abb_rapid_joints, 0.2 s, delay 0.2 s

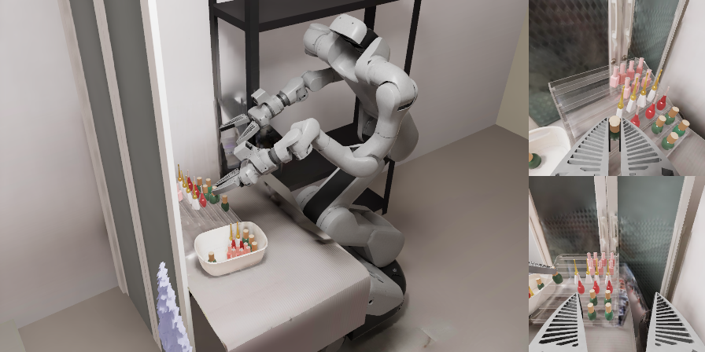R joints -127 4 7 -164 6 -17 5, 344 -264 223, 94 -2 -35, -3 -100 -2, 119. L joints 50 -8 23 -131 56 74 -62, 535 -39 180, 64 -50 -59, -61 -80 2, 16. Camera 1243 1311 1272, -46 -69 -56, -83 56 0
T_ROB_R: MoveAbsJ [-127.3,4.2,7.3,-163.7,5.8,-16.9,4.8], vmax, fine, tool0;
T_ROB_R: g_MoveTo 119.1;
T_ROB_L: MoveAbsJ [50.3,-8.2,23.4,-131.3,55.8,73.6,-61.7], vmax, fine, tool0;
T_ROB_L: g_MoveTo 16.0;

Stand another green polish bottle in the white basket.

T_ROB_L: MoveAbsJ [37.4,2.5,8.0,-120.7,48.0,67.0,-76.7], vmax, fine, tool0;
T_ROB_L: g_MoveTo 0.8;
